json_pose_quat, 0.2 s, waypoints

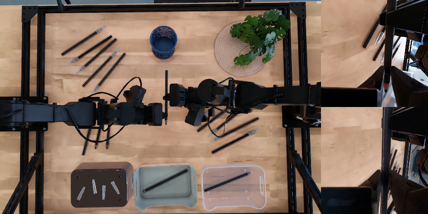R 44 -6 98, 2 85 -52, 1 52 85, 8. L -12 7 102, -2 -85 -52, -1 -52 85, 7. Camera -19 12 859, 4 1 -100, -2 -100 -1
{"right": {"position": [0.044, -0.006, 0.098], "rotation": [0.007, 0.012, 0.873, 0.488], "gripper": 0.008}, "left": {"position": [-0.012, 0.007, 0.102], "rotation": [0.489, 0.872, -0.009, -0.008], "gripper": 0.007}}

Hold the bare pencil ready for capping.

{"right": {"rotation": [0.010, 0.013, 0.874, 0.486], "gripper": 0.000}, "left": {"rotation": [0.489, 0.872, -0.012, -0.004], "gripper": 0.000}}
